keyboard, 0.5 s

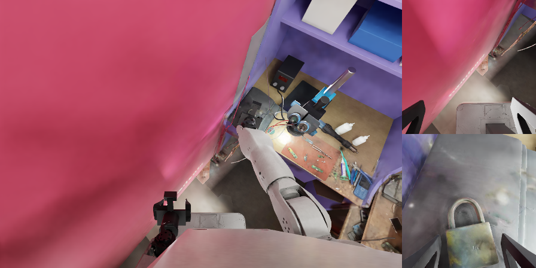R 268 940 486, 31 68 66, 91 -2 -40, 61. L -103 831 52, 1 76 65, 100 0 -1, 89. Base. Camera 992, 0 92 38, 100 0 0

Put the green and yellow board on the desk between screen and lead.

R> a13 r42 w2 i2 q1 j1
